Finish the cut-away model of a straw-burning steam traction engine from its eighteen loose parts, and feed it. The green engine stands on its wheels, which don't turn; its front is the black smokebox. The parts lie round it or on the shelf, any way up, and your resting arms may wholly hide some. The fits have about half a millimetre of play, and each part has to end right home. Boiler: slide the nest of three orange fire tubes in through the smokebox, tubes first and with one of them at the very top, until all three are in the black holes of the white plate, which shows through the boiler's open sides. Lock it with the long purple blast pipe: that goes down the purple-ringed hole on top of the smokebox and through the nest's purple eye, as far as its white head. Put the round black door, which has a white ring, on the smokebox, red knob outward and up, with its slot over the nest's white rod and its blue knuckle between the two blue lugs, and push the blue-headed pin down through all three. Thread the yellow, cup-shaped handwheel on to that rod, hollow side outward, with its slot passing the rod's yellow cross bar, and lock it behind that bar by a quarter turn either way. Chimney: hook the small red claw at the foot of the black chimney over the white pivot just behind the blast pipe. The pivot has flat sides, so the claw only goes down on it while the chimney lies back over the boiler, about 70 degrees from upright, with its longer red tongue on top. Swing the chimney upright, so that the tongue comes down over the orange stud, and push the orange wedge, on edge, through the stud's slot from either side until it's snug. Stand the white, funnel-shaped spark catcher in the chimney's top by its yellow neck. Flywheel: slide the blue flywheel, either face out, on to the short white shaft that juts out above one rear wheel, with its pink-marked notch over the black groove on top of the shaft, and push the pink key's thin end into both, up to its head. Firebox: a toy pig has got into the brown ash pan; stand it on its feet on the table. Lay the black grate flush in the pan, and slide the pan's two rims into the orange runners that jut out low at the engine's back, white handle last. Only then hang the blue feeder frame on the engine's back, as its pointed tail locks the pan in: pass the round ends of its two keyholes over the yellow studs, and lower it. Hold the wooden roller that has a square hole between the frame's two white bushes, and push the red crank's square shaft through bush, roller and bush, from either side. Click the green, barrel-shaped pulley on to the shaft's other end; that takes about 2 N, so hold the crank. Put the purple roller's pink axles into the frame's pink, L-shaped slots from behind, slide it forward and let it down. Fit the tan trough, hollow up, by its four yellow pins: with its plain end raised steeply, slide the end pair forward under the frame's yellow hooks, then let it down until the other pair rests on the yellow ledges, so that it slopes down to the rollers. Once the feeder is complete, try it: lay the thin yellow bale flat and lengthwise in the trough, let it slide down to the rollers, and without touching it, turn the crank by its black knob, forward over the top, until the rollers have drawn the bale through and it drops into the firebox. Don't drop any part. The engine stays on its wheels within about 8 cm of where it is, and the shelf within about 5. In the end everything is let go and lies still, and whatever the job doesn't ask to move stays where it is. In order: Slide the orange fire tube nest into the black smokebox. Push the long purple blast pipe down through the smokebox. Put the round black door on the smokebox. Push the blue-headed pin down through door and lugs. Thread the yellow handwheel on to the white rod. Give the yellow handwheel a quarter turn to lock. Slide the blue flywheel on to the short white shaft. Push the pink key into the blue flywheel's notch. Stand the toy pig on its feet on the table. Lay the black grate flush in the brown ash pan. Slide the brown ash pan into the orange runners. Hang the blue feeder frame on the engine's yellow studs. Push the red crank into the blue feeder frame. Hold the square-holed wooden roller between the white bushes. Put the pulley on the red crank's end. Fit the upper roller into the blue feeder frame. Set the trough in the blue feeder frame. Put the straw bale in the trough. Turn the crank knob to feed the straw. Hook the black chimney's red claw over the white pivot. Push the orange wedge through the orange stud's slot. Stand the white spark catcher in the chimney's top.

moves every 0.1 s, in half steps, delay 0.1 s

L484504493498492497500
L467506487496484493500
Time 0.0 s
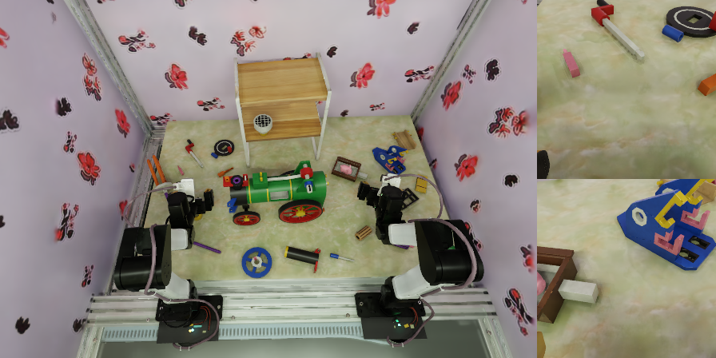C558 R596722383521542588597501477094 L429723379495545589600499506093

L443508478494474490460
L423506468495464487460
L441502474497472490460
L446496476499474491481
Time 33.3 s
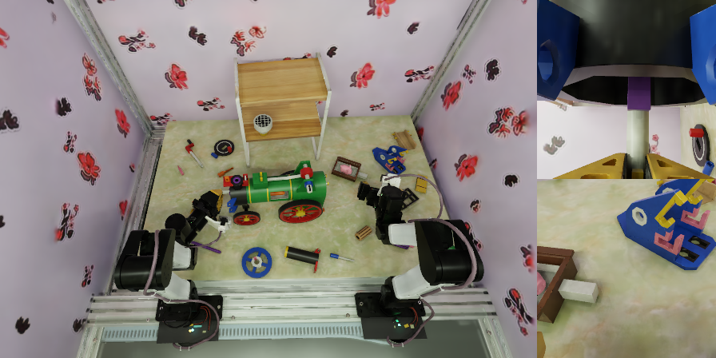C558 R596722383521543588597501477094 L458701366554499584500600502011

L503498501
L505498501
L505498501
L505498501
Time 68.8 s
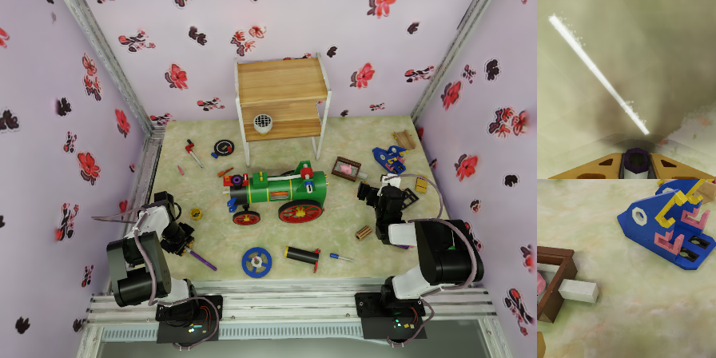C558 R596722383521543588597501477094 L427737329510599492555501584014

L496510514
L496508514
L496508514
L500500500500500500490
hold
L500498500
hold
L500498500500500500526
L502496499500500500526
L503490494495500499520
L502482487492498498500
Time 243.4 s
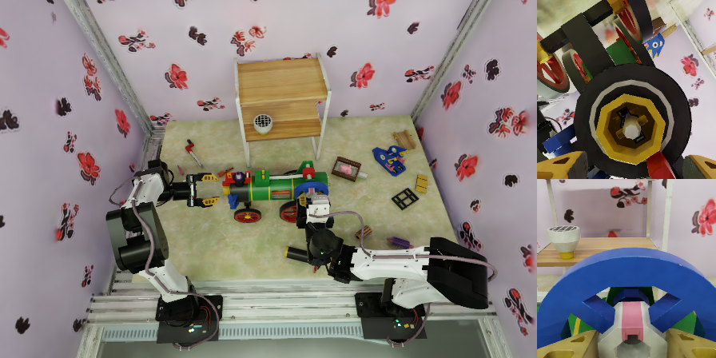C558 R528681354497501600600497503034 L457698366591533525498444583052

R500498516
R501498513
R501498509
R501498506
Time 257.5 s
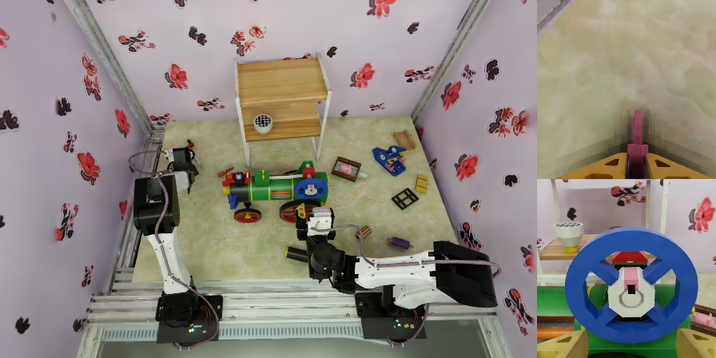C558 R528681344497501600600497503046 L407737411462570560584500554009

L501502497497500499493
L500502496
L500502496
L502502496
L501502497
L500502496
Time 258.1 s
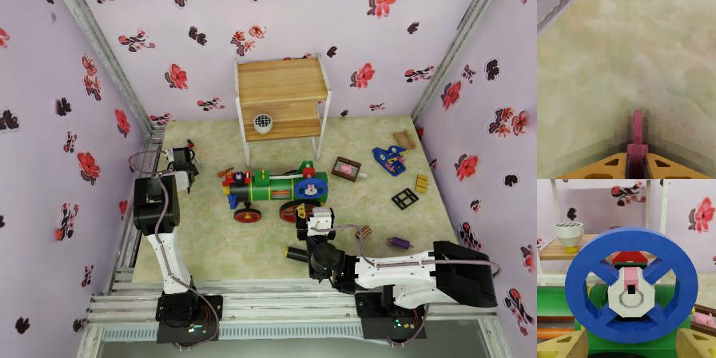C558 R528681344497501600600497503047 L407737411462570560584500554009

L501502497
L501502497
L501502497
L501502497
L501502497
L501502497
L501502497
L501502497
L501502497
hold
R513516495498500504500 L505488485493500500493
R525530492492502507500 L510476473486500499493
R530530484492498514500 L519450466488502500493
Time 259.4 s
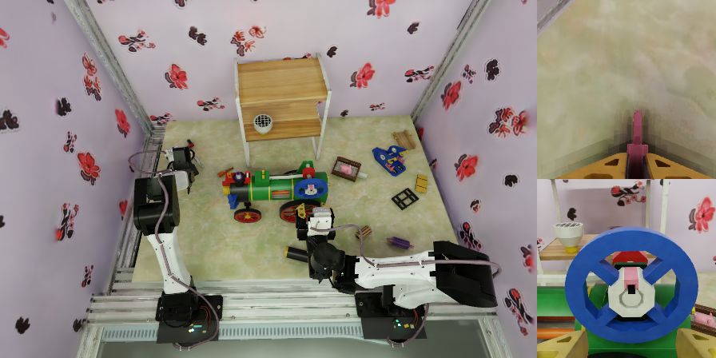C558 R529681344497501600600499503047 L407737411462571559584501554009

R531528477492496518500 L527424459493502500493
R529528474493494520500 L531402461501502502493
R524526474493492520500 L542388466508504502493
R523524475493492520500 L547384465514506504493
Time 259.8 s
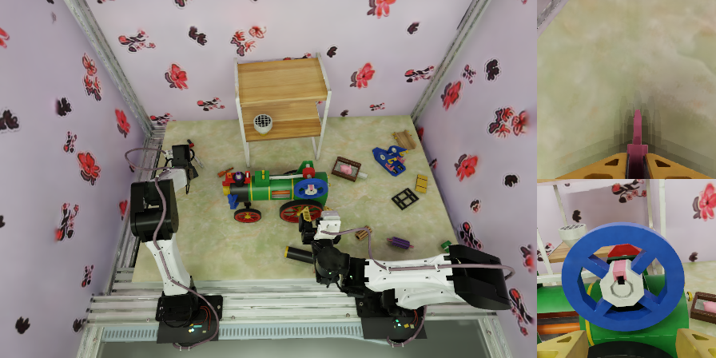C558 R531681341492503600599512507047 L411730403464578552585505552009

R521522476493492520500 L544392460512504505493
R518522475492492518500 L541398455512504505493
R518526475491490517500 L541402455512502505493
R518526475491490517500 L540402453510502506493
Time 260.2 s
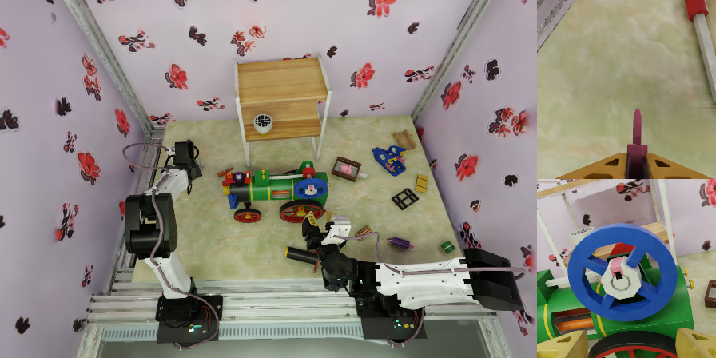C558 R533680337487504599596526512047 L419719395467578553588504548009

R518528475493490516500 L540402453510500506493
R517530474492488514500 L537402453511500507493
R516532476492488514500 L536406451511500507493
R518532475490488515500 L536404451513500506493
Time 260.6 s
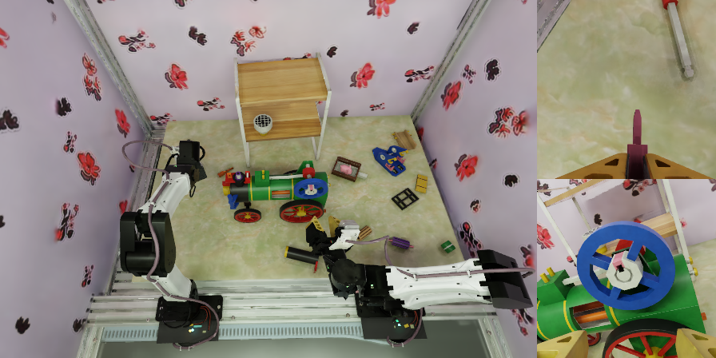C558 R534679332480505598591538517047 L427708387469579554590505544009

R517534478489488513500 L536404451513500506493
R516536476491488512500 L535402454515498505493
R519542477490488511500 L536400455516498507493
R519546477489488509500 L537392460519498505493
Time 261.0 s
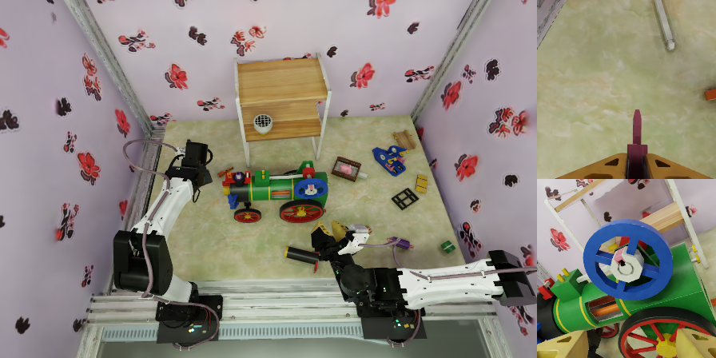C558 R536680329474505596584550520047 L435701378470580553591507541009

R520546479489488509500 L538390462519498505493
R525552479488488507500 L539390461521498504493
R530562480487488505500 L541396460521498504493
R531564482489488504500 L540402458519498505493
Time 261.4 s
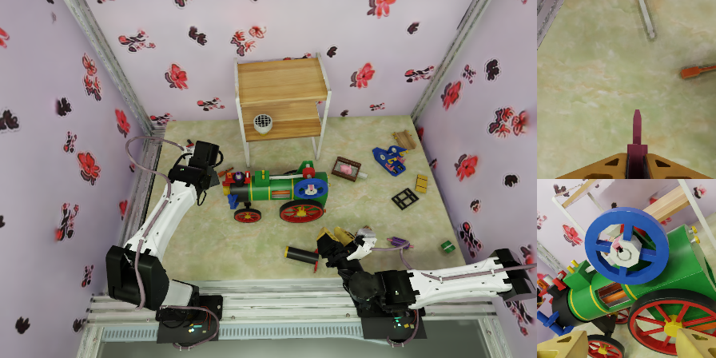C558 R539682325466507594577559523047 L443690372472579555593508537009

R529566483488488507500 L540404458521498504493
R528564484487488513500 L543404459521498504493
R525560483486488515500 L543406459522498501493
R519552489491492508500 L546410459523498500493
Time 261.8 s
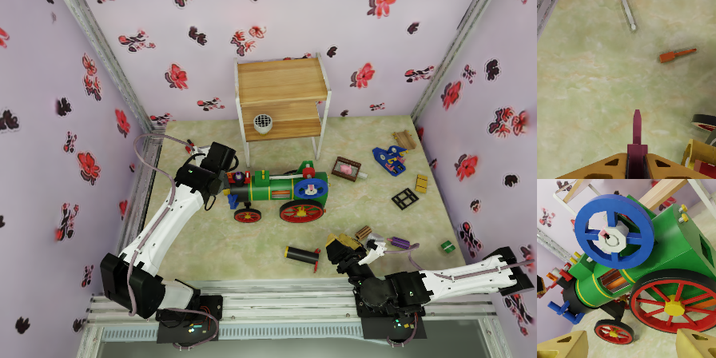C558 R544686322459509591567570524047 L454682365474578557594509532009

R511542496495496499500 L547416461522496498493
R507536500498500492500 L549420462522498498493
R505532501499500491500 L554428466521498497493
R504528500499500491500 L560442472520498498493
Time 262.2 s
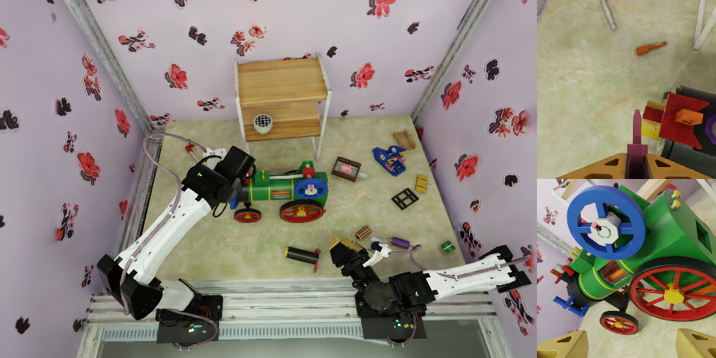C558 R545688321457510590564573523047 L465673358478576561596506527009

R503526501502500492500 L565454476518498499492
R503524501500500493500 L540462486516496500492
R503516501 L540464488517496497492
L548464488518498494492
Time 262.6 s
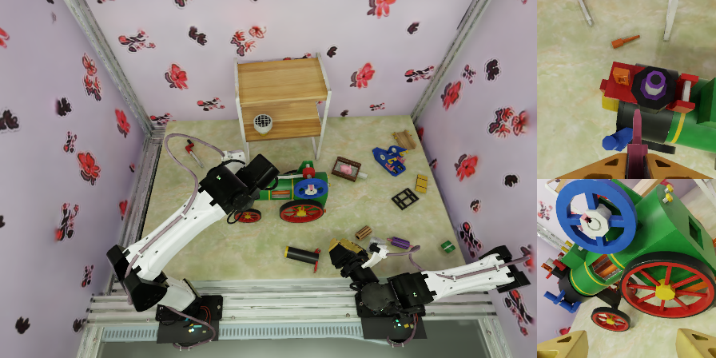C558 R545691321457511590567570524047 L475670353480576562597506524009

L571464486519502493492
L558468492518502494492
L554474494518500494492
L556476493518500494492
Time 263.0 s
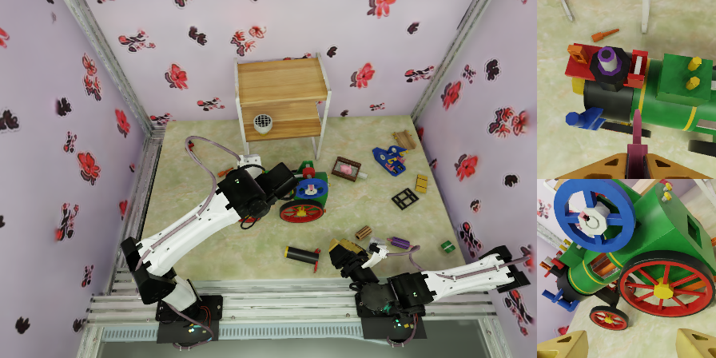C558 R545691321457511589567570523047 L486670350484576563598505520009

L575478489518504492492
L560478495517502493492
L558482496517500493492
L562484498517502493492
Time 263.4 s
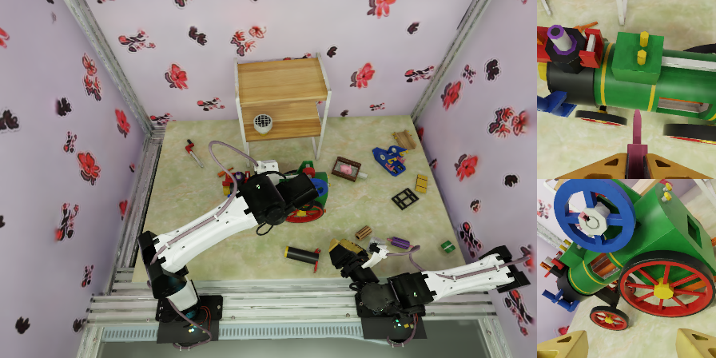C558 R545691321457511589567570523047 L497671347487575564599503515009

L577490492517504493492
L559488498517504493492
L560492499517502493492
L566490501518504492492
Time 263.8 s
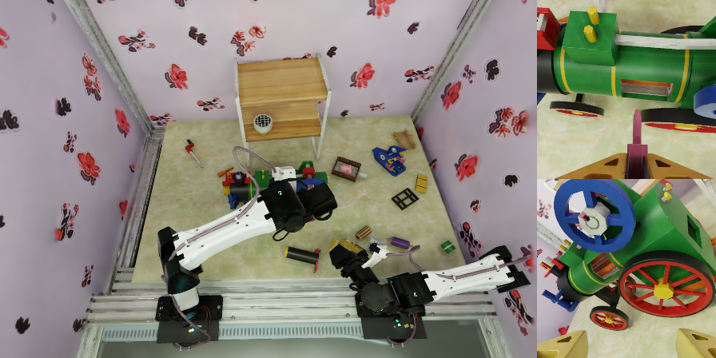C558 R545691321457511589567570523047 L507674344490576565599504511009

L582494498517506490492
L567492500516504491492
L561490506517502490492
L554486510516502488492
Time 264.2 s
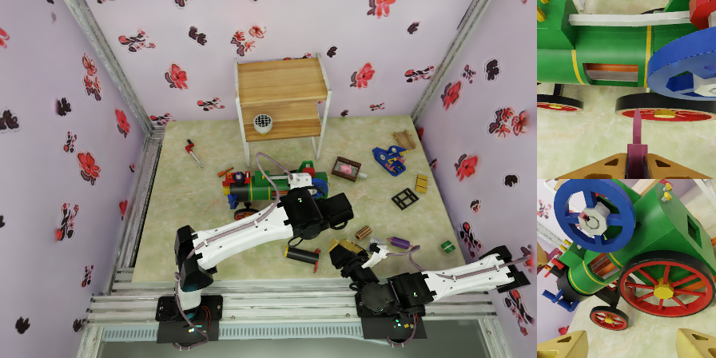C558 R545691321457511589567570523047 L517678342492576565600505507009

L554486510516502488492
L552486509516502488492
L548484511516502488492
L541482511516502488492
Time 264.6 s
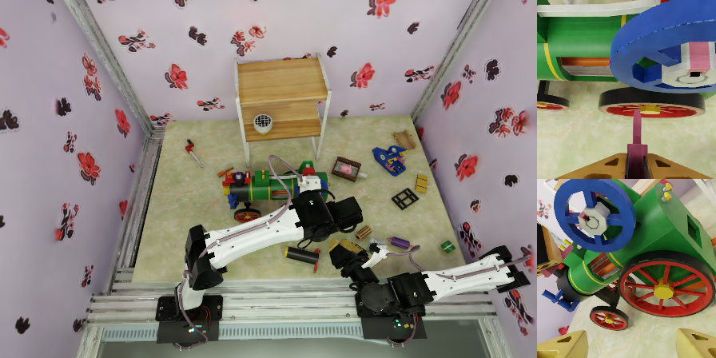C558 R545691321457511589567570523047 L522681341492576565600506505009

L537480515516502488492
L534480519516500488492
L537478523516500488492
L535478524516500488492
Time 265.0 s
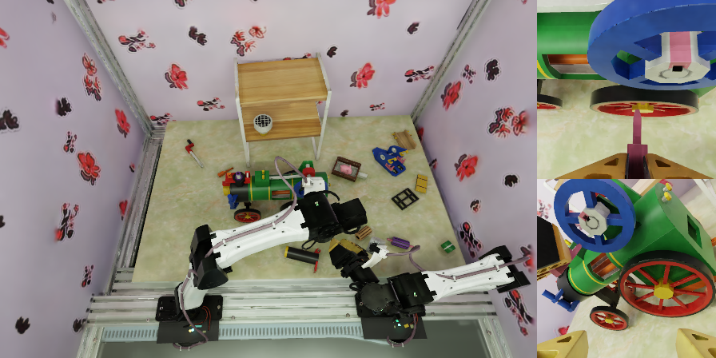C558 R545691321457511589567570523047 L525682342493576565600506504009

L530478524516500488492
L525476523514500489492
L521474520516500488492
L520474518514502489492
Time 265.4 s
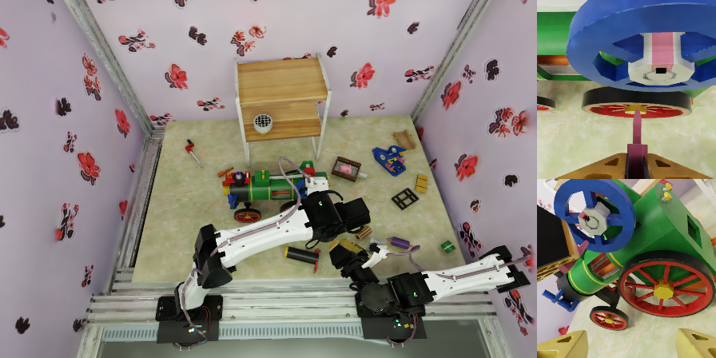C558 R545691321457511589567570523047 L526682342493576565600505504009

L519476517516502491492
L517476518516500491492
L516476516516500491492
L514478515514500492492
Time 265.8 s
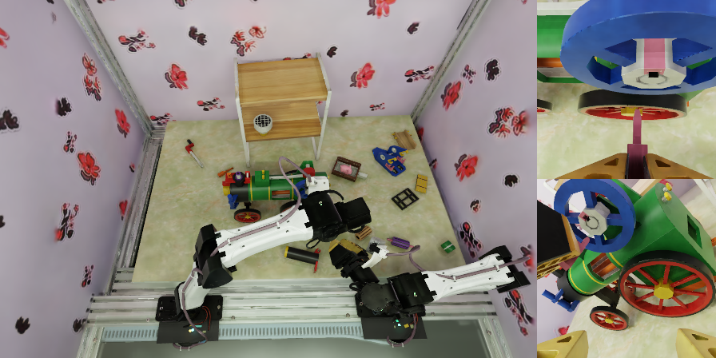C558 R545691321457511589567570523047 L527682343494574567600504504009

L510480513510500494492
L505486509507500496492
L502490503
L500492500
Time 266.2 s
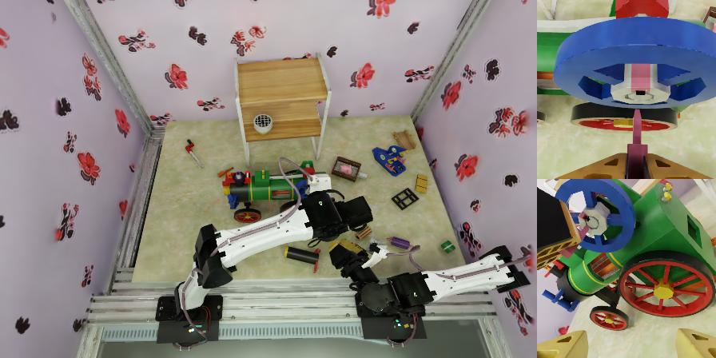C558 R545691321457511589567570523047 L529680345496571570600501504009

L499494498
L499494498
L499496498
hold
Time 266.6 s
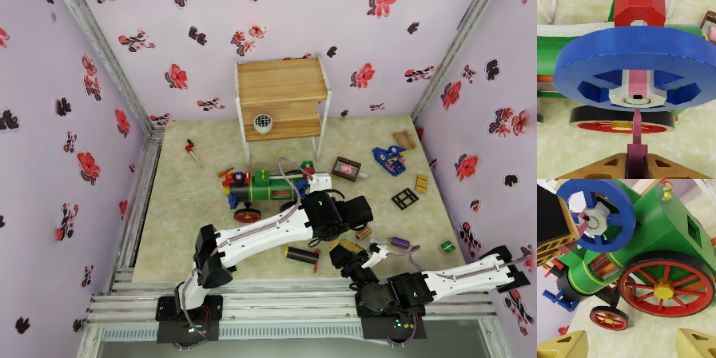C558 R545691321457511589567570523047 L529679345497571571600500504009

L496500498
L496500498
L496500498
L496502498
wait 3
L498498501
L499496505501502502492
L500496504
L502496503
hold
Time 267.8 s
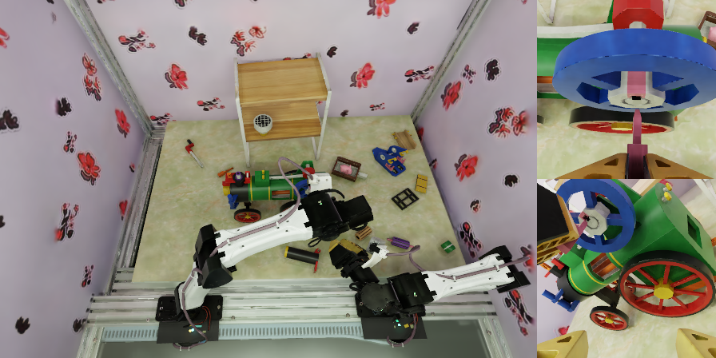C558 R545691321457511589567570523047 L529679345497571571600501504009

hold
hold
hold
hold
hold
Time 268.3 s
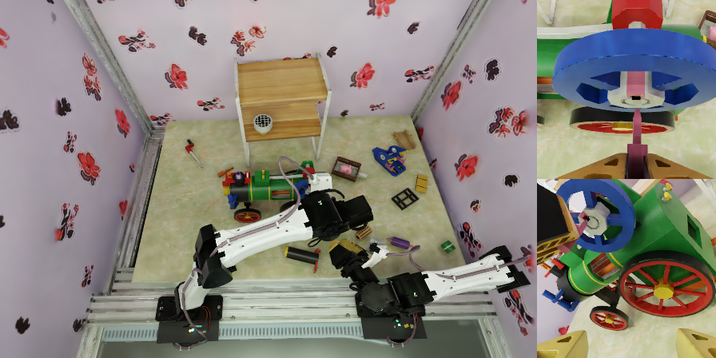C558 R545691321457511589567570523047 L529679345497571571600502503009

L499496503
L499496505501498497492
L498496504
L498498504
L498496504
L498496504
L498498504
L499498503
hold
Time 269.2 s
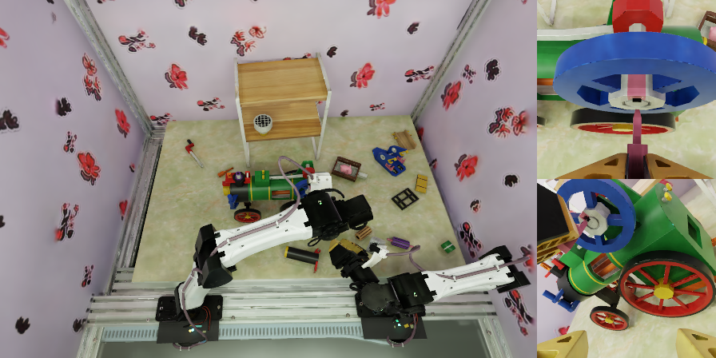C558 R545691321457511589567571523047 L529679345496571571600502503009

hold
hold
L502498499503498498492
L505498497505498497492
L503498498505498497492
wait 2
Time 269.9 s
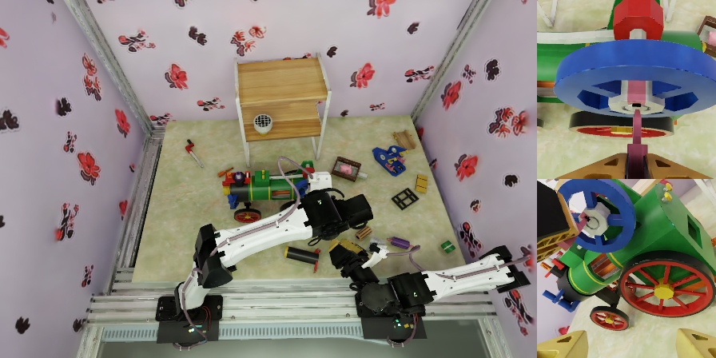C558 R545691321457511589567571523047 L529679346497570572600500504009

hold
L497502499
L495504503
L497502502
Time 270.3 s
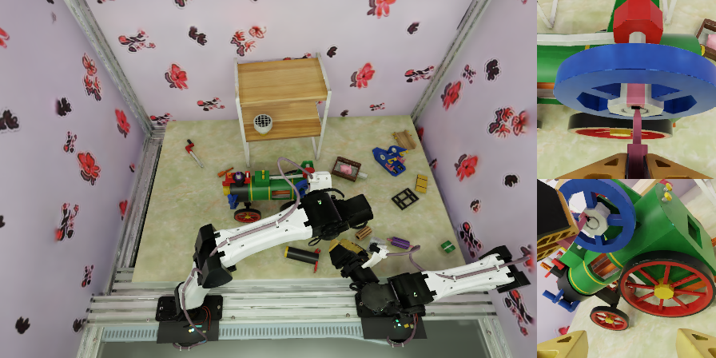C558 R545691321457511589567571523047 L529679346497569572600500505009

L498502504
hold
hold
hold
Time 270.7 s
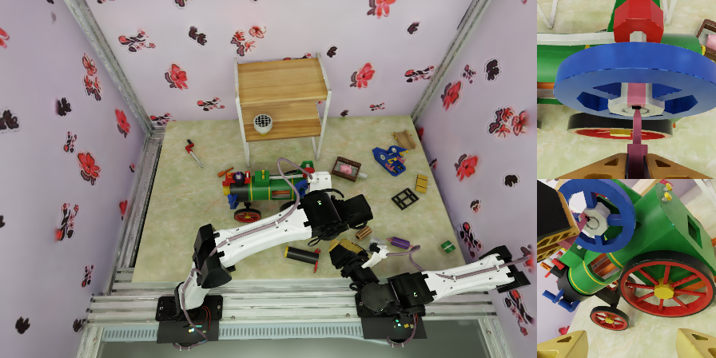C558 R545691321457511589567571523047 L529679346497569572600499505009

L498500501
L499500503
L499500503
hold
L498500504
L499500505
L499500505
L500500504
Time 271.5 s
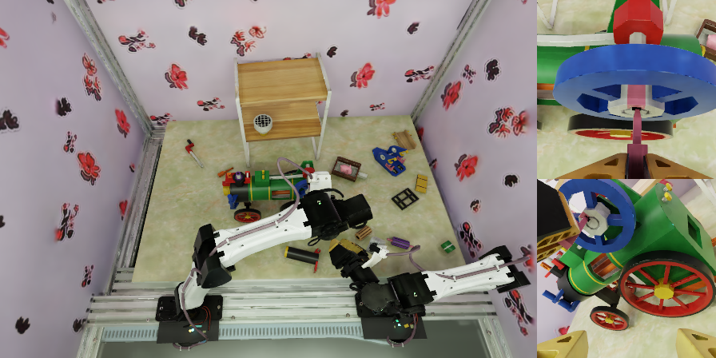C558 R545691321457511589567571523047 L529679347497569572600500504009

hold
L501500502
L502500503
L500500504
L500500504
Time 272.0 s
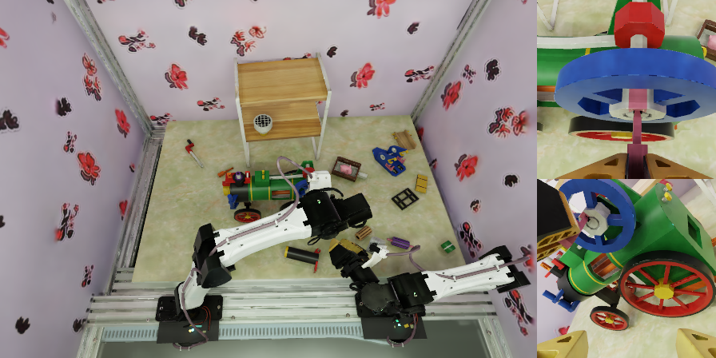C558 R545691321457511589567571523047 L529679347497569572600501504009

L500500504
L501500506
L501500509
L501500509
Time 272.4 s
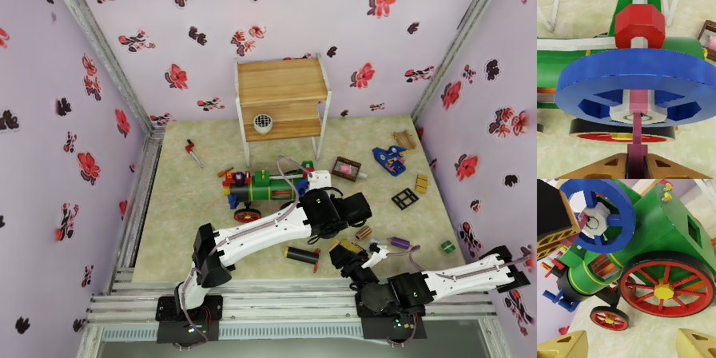C558 R545691321457511589567571523047 L528679348496569572600501504009

L501498513
L501498518
L499498522
L500498523
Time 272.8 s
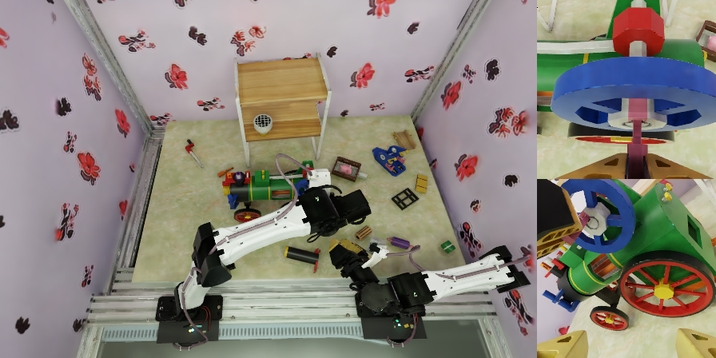C558 R545691321457511589567571523047 L529679349497570572600500504009

L499498519
L499498514
L500496512
L501498509
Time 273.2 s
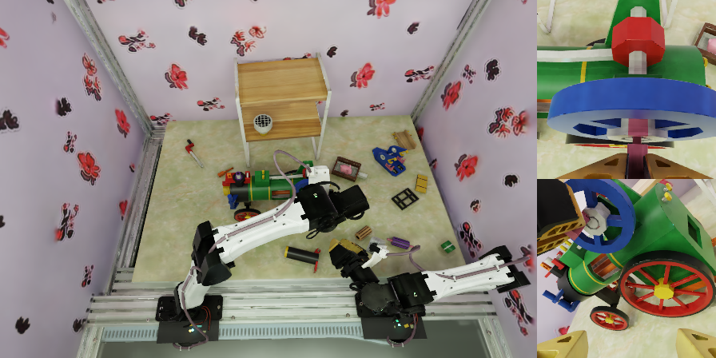C558 R545691321457511589567571523047 L528679351498570572600500503009

L501496509
L500498507
L500498507
L500498507
L500498507
L501498506
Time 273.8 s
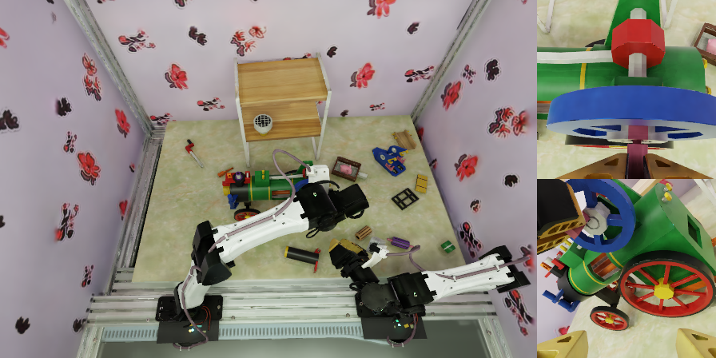C558 R545691321457511589567571523047 L528679351498570571600499504009

L500498504
L500498504
L499498503
hold
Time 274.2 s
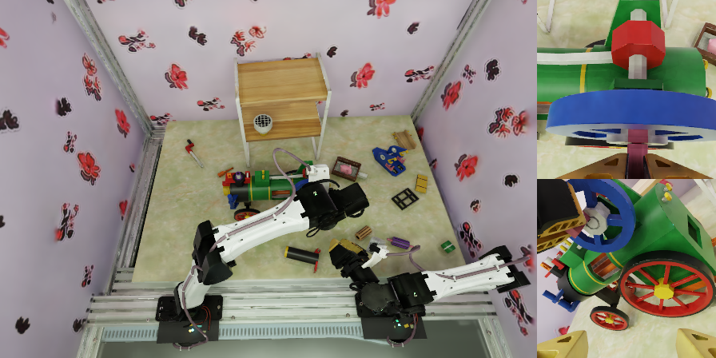C558 R545691321457511589567571523047 L528679351497570571600500504009

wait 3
L503502498502500499514
L507506491499502498514
L502504487498502501511
L501510474492502502500
L497506463486502504500
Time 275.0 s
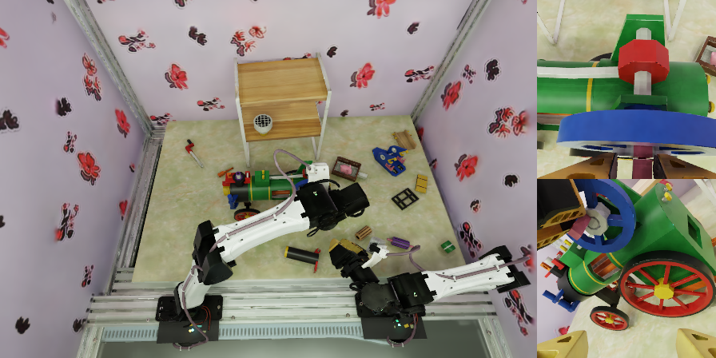C558 R545691321457511589567571523047 L527676353495566575600501506021

L490504452483502507500
L504494435483506503500
L516492425484508500500
L518506436482506501500
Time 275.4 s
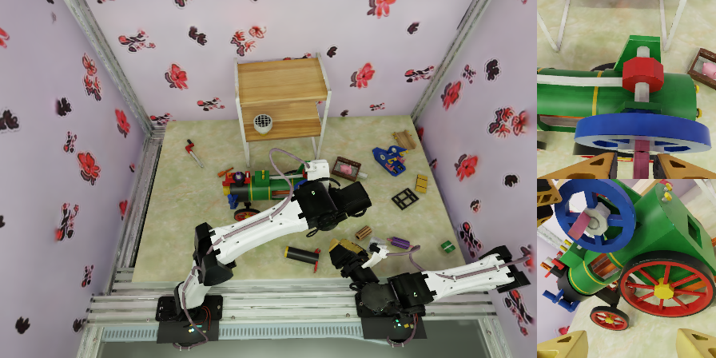C558 R545691321457511589567571523047 L528668349498564577600496506021

L507524452482504506500
L497544467481502511500
L495550473479502512500
L500548472479504512500
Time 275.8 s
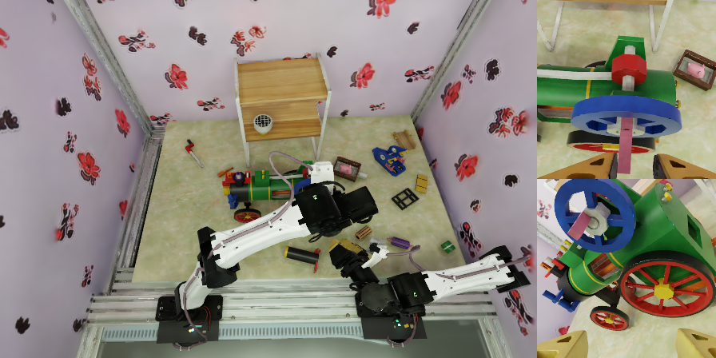C558 R545691321457511589567571523047 L529665347500563577600493505021

L500548472481504511500
L504542475482504508500
L505532476483504503500
L505524481487504501500
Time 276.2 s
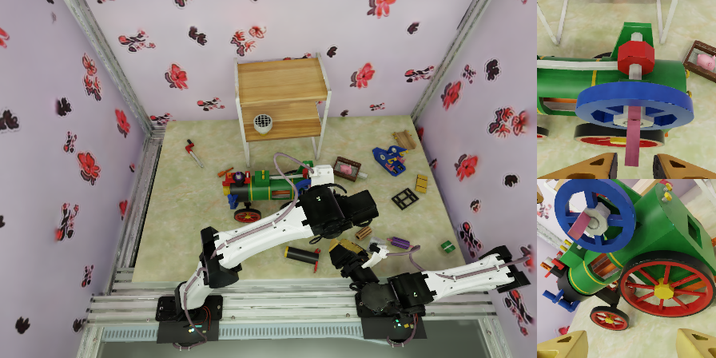C558 R545691321457511589567571523047 L529669345497567575600498505021

L505518488491504501500
L503510494494502501500
hold
L500494500
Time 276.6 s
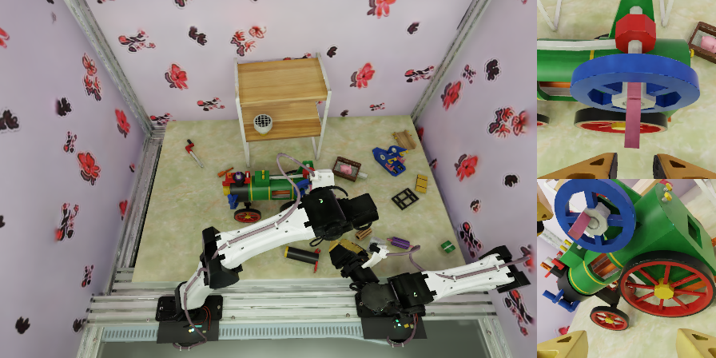C558 R545691321457511589567571523047 L529672343497570571600500504021

L501492502
L502490503
L502490503
L501492502
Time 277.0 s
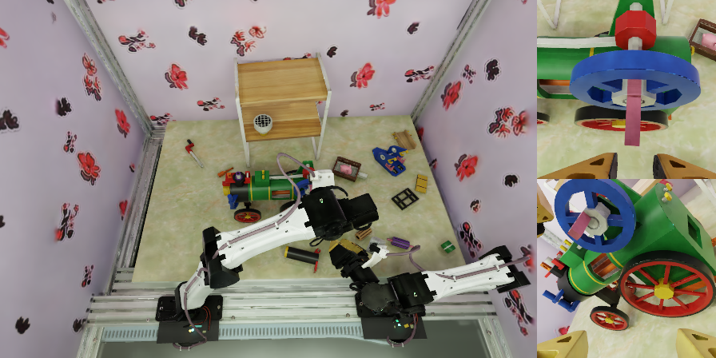C558 R545691321457511589567571523047 L529671343498570571600499504021

hold
hold
hold
L483502494504496500500
L465502488507494500500
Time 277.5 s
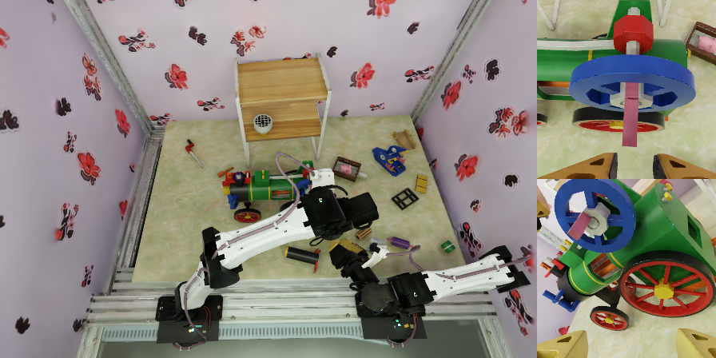C558 R545691321457511589567571523047 L529672343497570571600499504021

L440512484509490504479
L425498486513488502479
L419486492517486497493
L419492504518484499500
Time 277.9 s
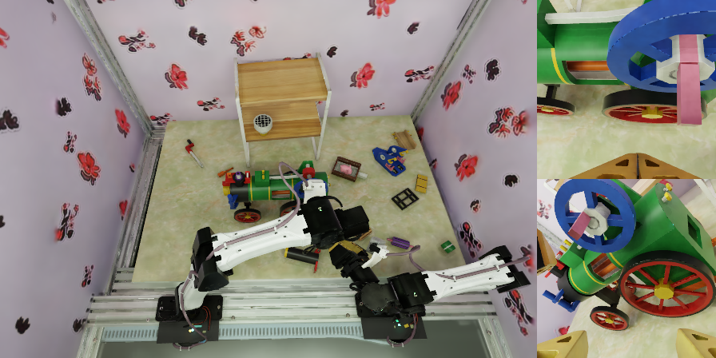C558 R545691321457511589567571523047 L519679339486570570599511508000

L419504508518482503500
L422512513517482506500
L420514517518482508500
L417514521518482508500
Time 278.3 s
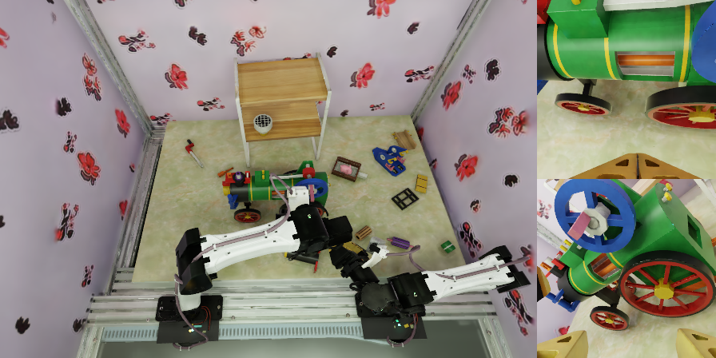C558 R545691321457511589567571523047 L507685338475566571597521514000

L418510523518482508500
L418512523519482509500
L416516524520484511500
L418516523519486512500
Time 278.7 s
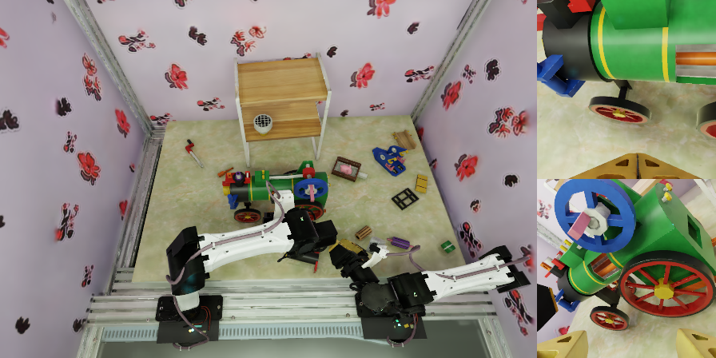C558 R545691321457511589567571523047 L495691340462560571592531523000

L420514526519486512500
L428512528520488511500
L435510527520490511500
L447504524519492509500
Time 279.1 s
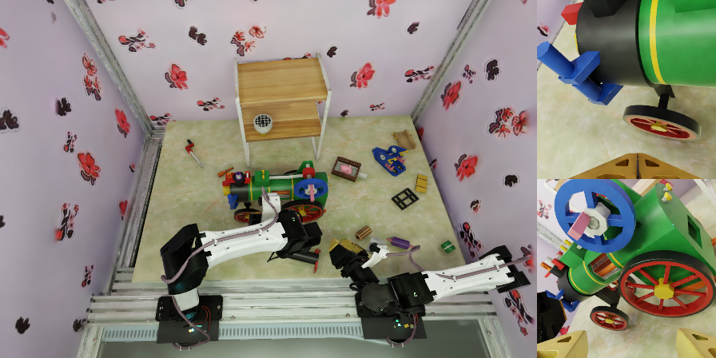C558 R545691321457511589567571523047 L483697343451552570586541530000

L461500525516494507500
L471500526513494506500
L474502527510494508500
L476506523506496510500
